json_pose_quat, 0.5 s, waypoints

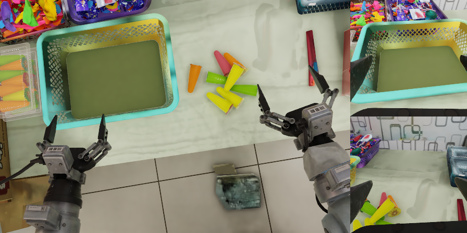R 421 -206 385, 95 16 -28, 16 -99 1, 101. L 421 209 374, 91 -16 -38, -16 -99 2, 101. Camera 293 -54 1090, 12 9 -99, -17 -98 -11
{"right": {"position": [0.421, -0.206, 0.385], "rotation": [0.046, -0.798, -0.069, -0.596], "gripper": 0.101}, "left": {"position": [0.421, 0.209, 0.374], "rotation": [0.055, 0.828, -0.060, 0.555], "gripper": 0.101}}

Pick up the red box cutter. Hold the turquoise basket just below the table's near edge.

{"right": {"position": [0.433, -0.236, 0.370], "rotation": [0.028, -0.851, -0.033, -0.523], "gripper": 0.085}, "left": {"position": [0.463, 0.226, 0.388], "rotation": [0.054, 0.886, -0.048, 0.458], "gripper": 0.083}}
